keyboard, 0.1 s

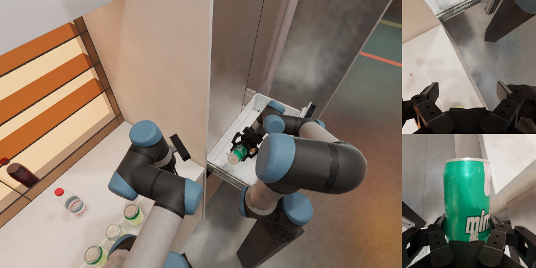R 178 933 590, -50 80 -32, -75 -22 63, 55. L -98 744 381, 16 98 9, 50 0 -87, 85. Camera 1313, 0 79 61, 100 0 0

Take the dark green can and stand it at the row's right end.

R> a4 r17 s10 k2 e2 j1 x40 L> d10 r11 w3 i1 l1 x1
